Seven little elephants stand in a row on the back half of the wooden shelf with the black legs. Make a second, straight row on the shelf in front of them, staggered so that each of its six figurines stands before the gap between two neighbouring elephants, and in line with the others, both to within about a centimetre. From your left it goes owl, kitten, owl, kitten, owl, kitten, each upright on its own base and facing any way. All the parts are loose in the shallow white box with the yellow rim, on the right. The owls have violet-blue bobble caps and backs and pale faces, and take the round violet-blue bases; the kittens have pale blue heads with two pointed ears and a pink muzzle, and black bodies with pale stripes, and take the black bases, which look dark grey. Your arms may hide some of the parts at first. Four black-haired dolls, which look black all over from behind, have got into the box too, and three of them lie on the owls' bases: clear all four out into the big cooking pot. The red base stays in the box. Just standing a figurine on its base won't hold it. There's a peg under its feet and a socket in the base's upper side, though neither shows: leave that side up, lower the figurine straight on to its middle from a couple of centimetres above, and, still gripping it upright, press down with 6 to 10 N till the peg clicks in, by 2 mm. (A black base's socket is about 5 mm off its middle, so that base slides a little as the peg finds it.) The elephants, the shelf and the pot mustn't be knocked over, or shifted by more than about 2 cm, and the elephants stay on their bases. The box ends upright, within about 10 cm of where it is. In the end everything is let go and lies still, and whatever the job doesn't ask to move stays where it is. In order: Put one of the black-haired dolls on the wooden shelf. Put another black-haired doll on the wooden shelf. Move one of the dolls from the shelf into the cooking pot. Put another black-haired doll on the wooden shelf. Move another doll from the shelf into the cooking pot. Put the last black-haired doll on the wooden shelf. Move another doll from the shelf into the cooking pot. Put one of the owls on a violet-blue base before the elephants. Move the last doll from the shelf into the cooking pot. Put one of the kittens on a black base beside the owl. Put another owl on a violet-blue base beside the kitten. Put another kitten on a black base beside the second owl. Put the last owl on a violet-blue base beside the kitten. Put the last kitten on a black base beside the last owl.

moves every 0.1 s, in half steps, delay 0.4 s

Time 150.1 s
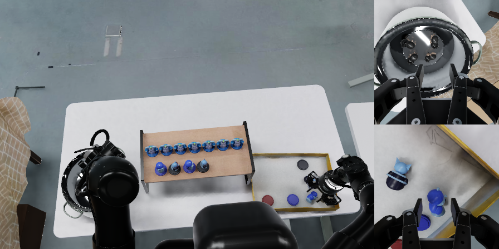C564 R611812320493599493441501581047e610700286 L412771326474596502435484426045e453659296

R502504496500500500483
R502502496498500500483
R502502496498500500483
R504468498
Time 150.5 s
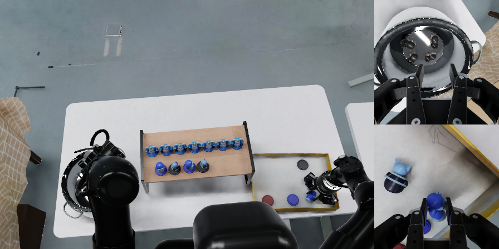C564 R611814321493599493440502580031e608702288 L412771326474596502435484426045e453659296

R506432500
R506444510
R504476510e496478500
R500496500e494492506
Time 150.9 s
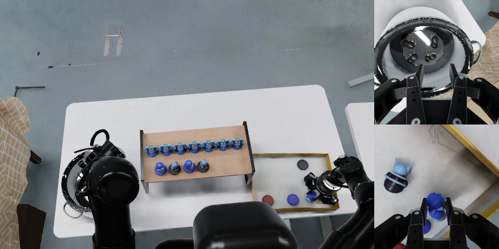C564 R611813320493599492440502580031e608701288 L412771326474596502435484426045e453659296

R496498504
R496498504
R498498504
hold
